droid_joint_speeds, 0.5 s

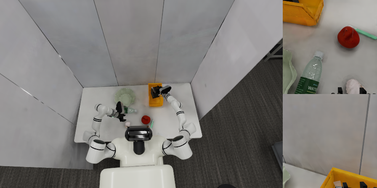R joints 32 105 -93 -56 -109 -28 138, 594 -185 164, 79 39 -48, 43 -90 -3, 27. L joints -27 -108 86 96 127 103 -127, 315 133 133, 7 -41 -91, -99 -17 0, 37. Camera -120 -20 1400, 47 -1 -88, -4 -100 -1

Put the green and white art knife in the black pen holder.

[-0.13, -0.17, -0.23, -0.69, -0.76, -0.47, 0.59, 0.52, 0.00, 0.00, 0.00, 0.00, 0.00, 0.00, 0.00, 0.39]
